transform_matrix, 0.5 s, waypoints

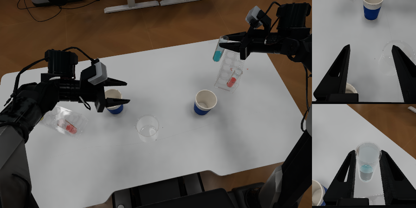R 483 -295 233, 60 67 -43, 74 -67 0, 29. L 373 55 211, 1 -91 -42, -100 -1 1, 52. Camera 91 16 702, 42 -9 -90, -20 -98 0
right matrix: 0.286 0.744 0.604 0.483 0.315 -0.669 0.674 -0.295 0.905 -0.002 -0.425 0.233; gripper: 0.029
left matrix: 0.012 -1.000 0.007 0.373 -0.424 -0.011 -0.906 0.055 0.906 0.008 -0.424 0.211; gripper: 0.052

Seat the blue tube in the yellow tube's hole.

right matrix: 0.339 0.590 0.733 0.515 0.248 -0.808 0.535 -0.373 0.908 0.000 -0.420 0.229; gripper: 0.000
left matrix: 0.009 -1.000 0.019 0.374 -0.421 -0.021 -0.907 0.070 0.907 0.000 -0.421 0.221; gripper: 0.053
